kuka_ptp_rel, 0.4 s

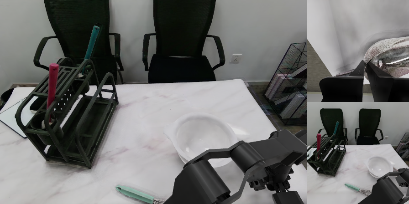R joints -98 128 103 -49 7 -157, 488 -91 43, 25 -17 -95, 53 85 -1, 2. Camera 36 -80 642, 40 59 -70, 84 -55 1

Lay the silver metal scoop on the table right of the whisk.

PTP_REL {A1 -0.02, A2 -0.10, A3 -0.49, A4 0.39, A5 -0.14, A6 -0.14}
GRIP(45.8)
